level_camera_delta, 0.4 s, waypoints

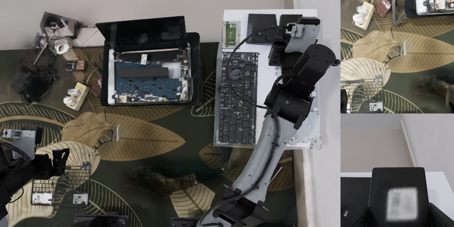R 238 652 308, 11 38 92, 99 -4 -10, 53. L -420 646 -3, 1 90 43, 100 1 -3, 98. Camera 1091, -12 98 15, 99 12 0

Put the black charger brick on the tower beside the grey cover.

R526493512507496497459 L500500500
